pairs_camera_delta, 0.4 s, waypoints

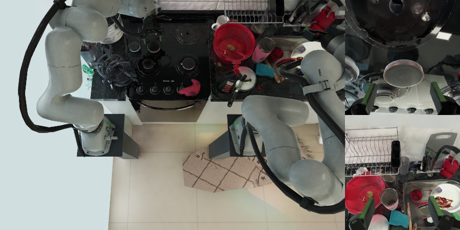R 615 -369 924, -1 -66 75, 100 1 2, 90. L -121 -450 1329, 6 57 82, 98 -20 7, 91. Camera 1227, 1 -27 -96

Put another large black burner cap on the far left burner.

L: position x=+3 y=+24 z=+33 rotation rx=-0.1 ry=+0.0 rz=+0.1
